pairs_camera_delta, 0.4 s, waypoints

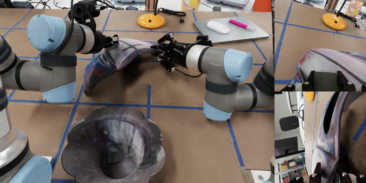R 63 -152 677, -61 -28 74, 14 88 45, 22. L -95 -174 681, 33 -17 93, 94 -8 -34, 38. Camera 481, -1 -68 -73

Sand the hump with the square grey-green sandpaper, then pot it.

R: grip=-22 | L: position x=-9 y=+8 z=-1 rotation rx=-0.1 ry=+0.3 rz=-0.2 grip=-37
